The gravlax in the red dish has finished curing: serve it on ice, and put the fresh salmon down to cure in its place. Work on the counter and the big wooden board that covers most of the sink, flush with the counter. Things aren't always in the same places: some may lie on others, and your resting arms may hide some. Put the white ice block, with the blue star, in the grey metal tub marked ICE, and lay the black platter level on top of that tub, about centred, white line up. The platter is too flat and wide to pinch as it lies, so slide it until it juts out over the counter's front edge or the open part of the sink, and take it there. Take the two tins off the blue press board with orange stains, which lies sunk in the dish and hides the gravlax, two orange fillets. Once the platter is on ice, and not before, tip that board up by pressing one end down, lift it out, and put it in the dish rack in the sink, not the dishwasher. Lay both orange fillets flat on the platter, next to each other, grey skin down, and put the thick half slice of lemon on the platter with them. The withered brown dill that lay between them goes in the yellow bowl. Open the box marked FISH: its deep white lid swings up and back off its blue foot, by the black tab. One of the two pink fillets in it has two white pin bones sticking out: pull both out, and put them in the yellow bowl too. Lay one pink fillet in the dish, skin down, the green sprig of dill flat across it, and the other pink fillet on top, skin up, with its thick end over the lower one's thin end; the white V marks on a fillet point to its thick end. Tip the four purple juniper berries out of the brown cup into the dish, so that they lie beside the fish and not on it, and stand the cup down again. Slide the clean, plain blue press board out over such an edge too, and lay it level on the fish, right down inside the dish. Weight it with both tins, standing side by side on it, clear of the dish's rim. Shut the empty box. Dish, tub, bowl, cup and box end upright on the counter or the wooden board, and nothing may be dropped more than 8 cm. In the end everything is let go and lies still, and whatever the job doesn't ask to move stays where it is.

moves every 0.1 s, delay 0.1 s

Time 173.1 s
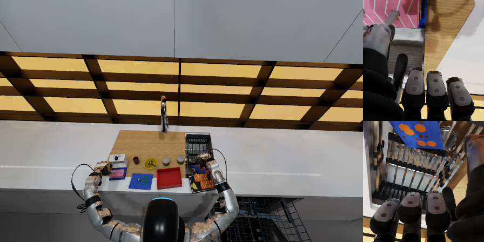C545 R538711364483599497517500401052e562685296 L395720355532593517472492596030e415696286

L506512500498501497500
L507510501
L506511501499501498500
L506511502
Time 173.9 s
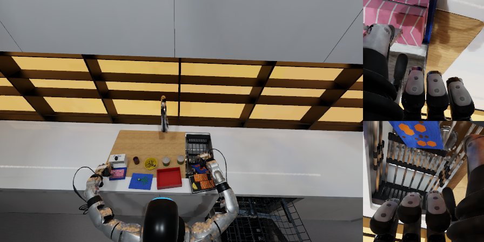C545 R538711364483599497517500401052e562685296 L396725354536592516470496595030e416697287

L505501502
L505501502
L505501502
L505501502
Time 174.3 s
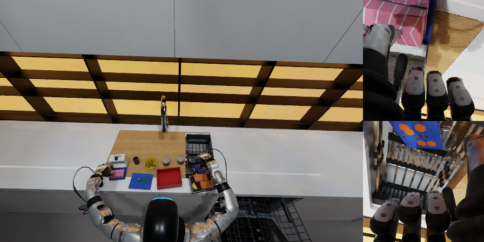C545 R538711364483599497517500401052e562685296 L396725354536592515470496595030e416697287

L505501502
L505501502
L505501502
L505501502
L505501502
L505501502
L505501502
L505501502
L504501502
L504500502
L504500501
L503501501
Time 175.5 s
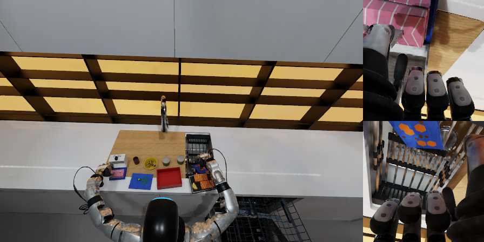C545 R538711364483599497517500401052e562685296 L396725354536592515471496596030e416697287

L503501501
L503500501
L503501501
L503501501
L503501501
L503501501
L506505501
L508509501500502499500
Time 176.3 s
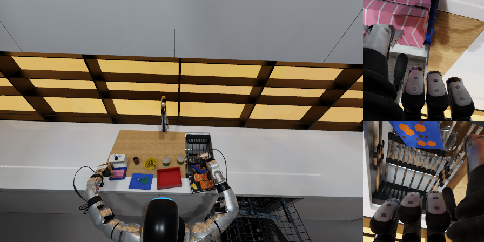C545 R538711364483599497517500401052e562685296 L397726354536592515471496596030e416698287

L509509502
L507508503
L505506502
L503502502
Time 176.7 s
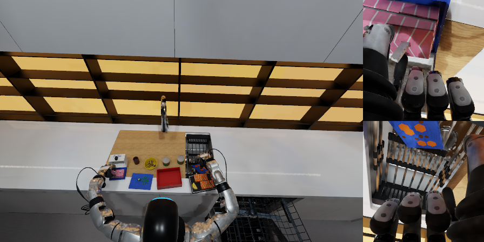C545 R538711364483599497517500401052e562685296 L399729355537592515472496596030e416700287

L502502500500501501472
L501502500500501501472
L501502500
hold
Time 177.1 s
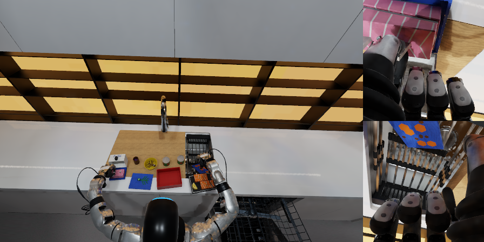C545 R538711364483599497517500401052e562685296 L399729355537592515472495596004e416700286

hold
hold
L502497500
L503492500
L504486500
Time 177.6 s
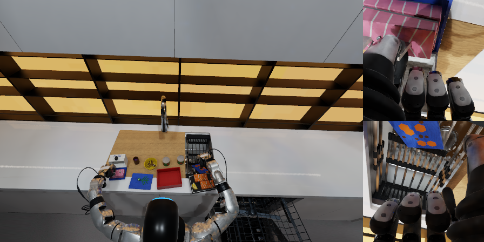C545 R538711364483599497517500401052e562685296 L399729355537592514473496596004e416700286

L504481501
L503472501
L503465501
L516472506500505502499
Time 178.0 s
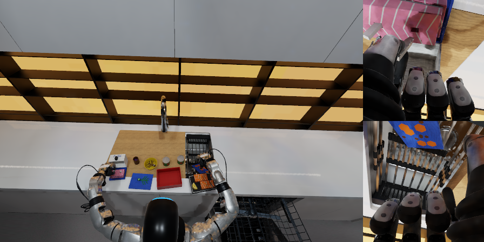C545 R538711364483599497517500401052e562685296 L400722355536592514473496596004e416699286

L530484511499509505499
L534493511498511507499
L535498511498511509499
L536499512498511509499
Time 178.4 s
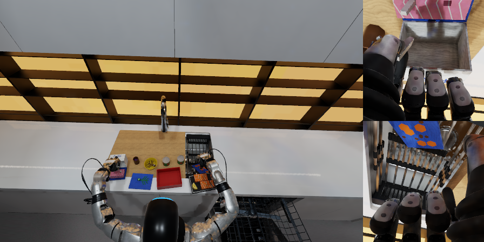C545 R538711364483599497517500401052e562685296 L410717359533594510483495598004e417698288

L536499513498511509499
L536499513498511510499
L537500512498511510499
L536500512498511509499
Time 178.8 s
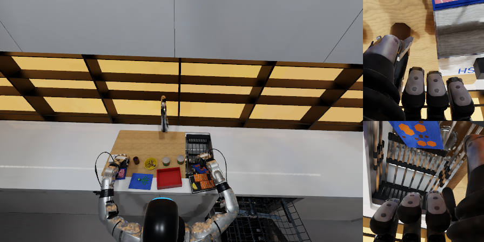C545 R538711364483599497517500401052e562685296 L423716363525597504498496600004e420699293

L535500512498511509499
L536500513498512510499
L535501512498511510499
L535502512498511510499
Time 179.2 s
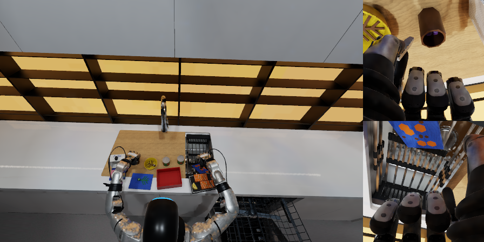C545 R538711364483599497517500401052e562685296 L437716368515599500513498599004e425698300

L535502512498511510499
L535501513498511510499
L526512510498509508499
L517520507498506506499
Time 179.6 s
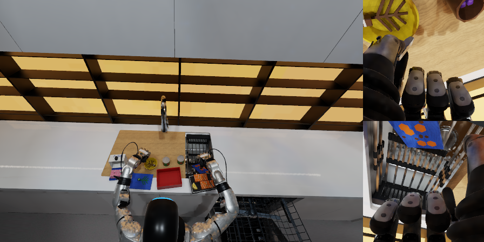C545 R538711364483599497517500401052e562685296 L450717372505600496527502596004e432697306

L511521505500504504499
L509516504500503503499
L506514503
L503512502
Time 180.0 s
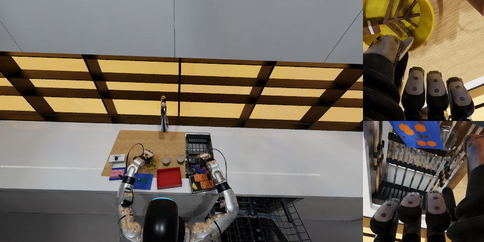C545 R538711364483599497517500401052e562685296 L454724374500600494532505595004e435698308

L502509501
L502507501
L503507502
L503506502
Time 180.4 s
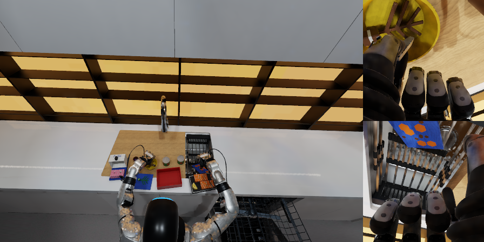C545 R538711364483599497517500401052e562685296 L454728373500600494532506595004e435699307

L502507502
L502505501
L502502501
L503499502
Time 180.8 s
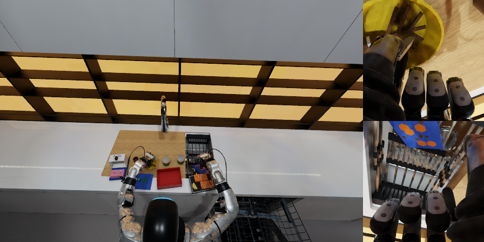C545 R538711364483599497517500401052e562685296 L454731373500600494532506595004e436700307

L503498502
L503498502
L503497502
L503497502
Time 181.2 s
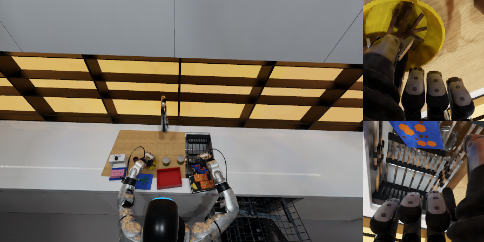C545 R538711364483599497517500401052e562685296 L454731373500600494532506595004e436701307

L503497502
L503497502
L503497502
L502497502
L502497501
L501497501
L501497501
L501498501
L501498501
L501498501
L501497501
L501498501
L501498501
L501498501
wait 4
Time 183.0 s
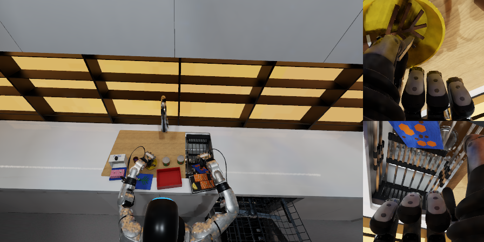C545 R538711364483599497517500401052e562685296 L455731374500600495532505595004e436700307

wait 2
L500504499
L500509499
L500508499
L500505499
L499503499500499500519
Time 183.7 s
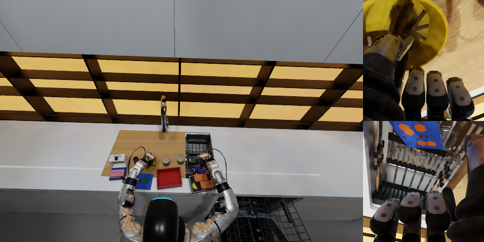C545 R538711364483599497517500401052e562685296 L455732374499600495533505594004e436701307

L499503499500499500519
L500502499500500500511
hold
L500488499
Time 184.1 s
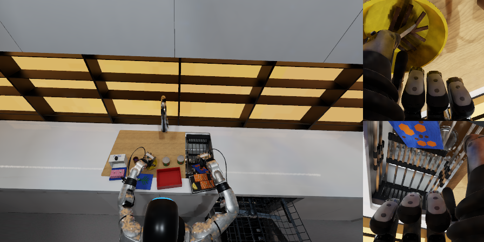C545 R538711364483599497517500401052e562685296 L455732374499600495532505595015e436701307

L500474500
L500463500
L500461499
L486472493500497496500
